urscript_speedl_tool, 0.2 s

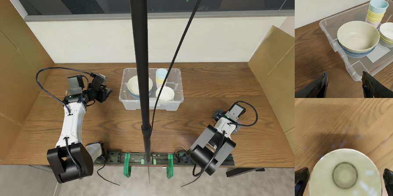R 440 800 387, 45 77 45, 71 0 -71, 93. L -227 642 501, 48 52 70, 83 -1 -56, 45. Camera 882, -2 83 56, 100 2 0

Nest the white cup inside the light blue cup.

speedl(in_tool([0.003, 0.002, -0.001, 0.02, 0.01, 0.01]), a=5) # right
rq_move(11) # right
speedl(in_tool([0.000, 0.000, 0.000, 0.00, 0.00, 0.00]), a=5) # left
rq_move(131) # left
